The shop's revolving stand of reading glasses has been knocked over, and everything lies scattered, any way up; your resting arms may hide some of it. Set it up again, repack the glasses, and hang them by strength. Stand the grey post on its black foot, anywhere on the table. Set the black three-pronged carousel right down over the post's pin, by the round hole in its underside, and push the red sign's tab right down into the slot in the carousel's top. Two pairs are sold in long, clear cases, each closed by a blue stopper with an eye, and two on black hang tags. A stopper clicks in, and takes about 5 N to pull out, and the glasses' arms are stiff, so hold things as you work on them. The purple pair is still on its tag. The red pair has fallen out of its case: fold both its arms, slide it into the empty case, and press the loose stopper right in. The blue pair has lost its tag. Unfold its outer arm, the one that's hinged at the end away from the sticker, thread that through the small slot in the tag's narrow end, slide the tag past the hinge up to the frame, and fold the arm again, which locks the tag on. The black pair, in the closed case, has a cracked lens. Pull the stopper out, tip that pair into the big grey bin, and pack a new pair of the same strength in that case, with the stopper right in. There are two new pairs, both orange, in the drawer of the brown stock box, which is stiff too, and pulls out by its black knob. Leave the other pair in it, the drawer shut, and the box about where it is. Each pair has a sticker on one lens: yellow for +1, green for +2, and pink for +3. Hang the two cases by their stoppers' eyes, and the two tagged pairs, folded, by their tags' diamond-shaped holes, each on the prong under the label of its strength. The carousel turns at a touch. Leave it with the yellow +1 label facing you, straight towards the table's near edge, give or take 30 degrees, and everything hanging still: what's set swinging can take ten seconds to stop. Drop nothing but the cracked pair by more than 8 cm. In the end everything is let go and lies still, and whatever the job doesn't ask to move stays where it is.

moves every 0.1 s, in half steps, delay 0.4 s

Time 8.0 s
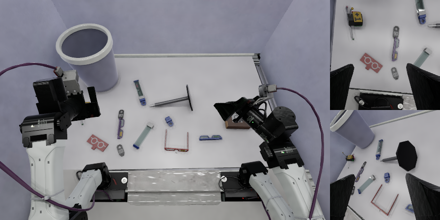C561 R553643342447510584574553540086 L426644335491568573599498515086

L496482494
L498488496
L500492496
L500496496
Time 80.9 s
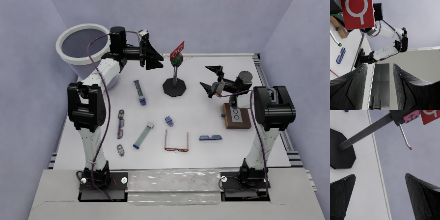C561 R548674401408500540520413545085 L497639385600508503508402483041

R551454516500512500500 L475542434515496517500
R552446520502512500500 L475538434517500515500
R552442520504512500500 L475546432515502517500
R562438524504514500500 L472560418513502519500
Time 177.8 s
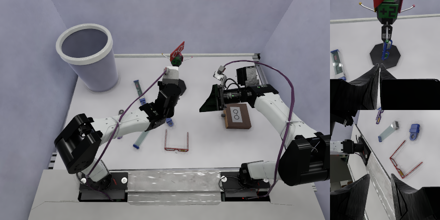C561 R536661344411544514545579542035 L506655376510521597599497490001

L512520503473502510500
L510504503478500508500
L508500501482500505500
L508500503484500505500
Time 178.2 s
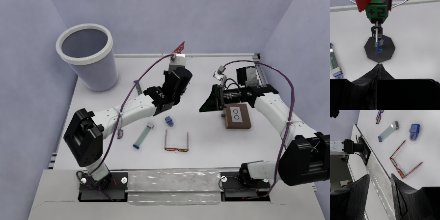C561 R536661344411544514545579542035 L511655379511539592599499489000

L506504504484500505500
L506504506484500505500
L504502504488498505500
L500502498492498505500
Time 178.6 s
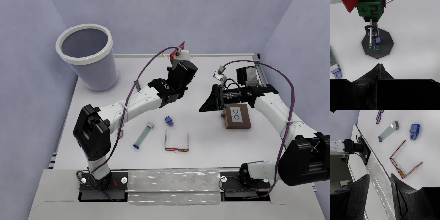C561 R536661344411544514545579542035 L514655381511547588599500488000

L496504494494498504500
L496502494
L498500496
L498498496
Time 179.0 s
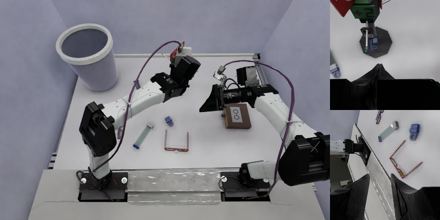C561 R536661344411544514545579542035 L515655382511551585599500487000

L500496498
hold
hold
hold
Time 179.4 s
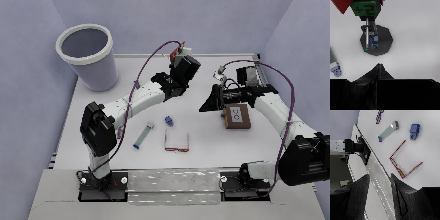C561 R536661344411544514545579542035 L515656381510553584599501487000

hold
hold
hold
hold
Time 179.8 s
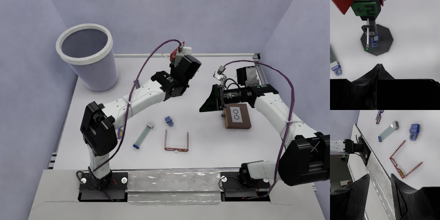C561 R536661344411544514545579542035 L515656381510554584599501488000

L497508518
L499518536
L500518534
L501518542
L503510540
L507504540506504496500
L508498531506506494500
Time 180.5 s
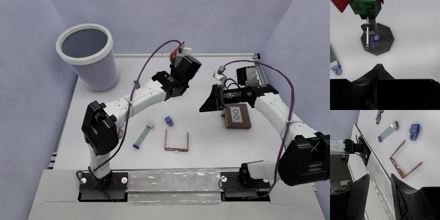C561 R536661344411544514545579542035 L514659384508555583599502489000

L510498527504506496500
L510498525504506496500
L512500525504506496500
L508504526504506496500
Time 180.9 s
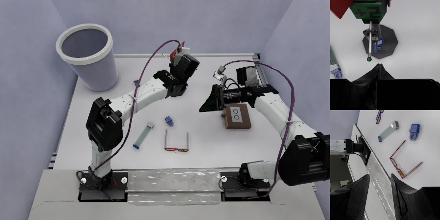C561 R536661344411544514545579542035 L513662388506555583600503491000

L508504526504506496500
L508500526504506496500
L510498523504506496500
L509494517504506496500
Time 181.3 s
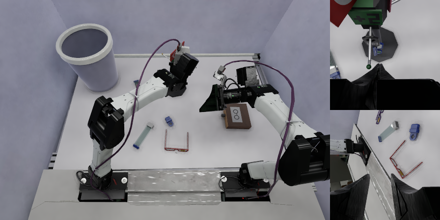C561 R536661344411544514545579542035 L514663391506555583600503491000

L509492513504506496500
L509488509504506496500
L509488509504506496500
L509488509504506496500
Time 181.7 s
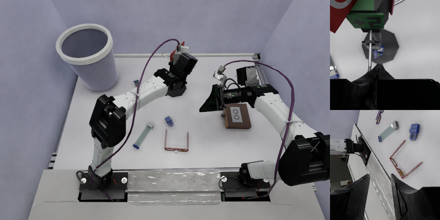C561 R536661344411544514545579542035 L513665393507555583600503490000

L507488510504506496500
L507490510504504496500
L504492506
L504494502
L504496500
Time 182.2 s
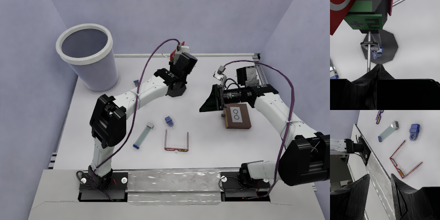C561 R536661344411544514545579542035 L514665393508555583599502489000

hold
hold
L496496498
L494494498
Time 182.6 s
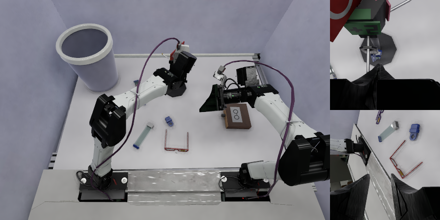C561 R536661344411544514545579542035 L515664394510554584599501488000

L490494499
L488494499500502500500
L484494499500504500500
L482494499500506500500
L478494498500510500500
L473496494500514502500
L467494490500518502500
